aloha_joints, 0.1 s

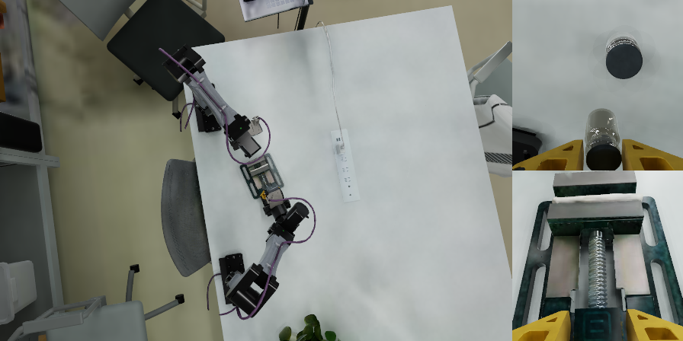R joints 42 100 43 0 -47 -48, 182 -28 47, -21 79 -58, 97 24 -2, 29. L joints -58 75 43 -63 0 -74, 90 204 58, -5 7 -100, 27 -96 -8, 18. Camera 127 -18 1262, 1 7 -100, 99 -17 0
[-1.016, 1.312, 0.749, -1.093, 0.002, -1.290, 0.19, 0.725, 1.753, 0.744, 0.006, -0.816, -0.834, 0.31]

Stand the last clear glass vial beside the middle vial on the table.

[-1.002, 1.309, 0.682, -0.959, 0.002, -1.251, 0.04, 0.725, 1.753, 0.744, 0.006, -0.816, -0.834, 0.20]
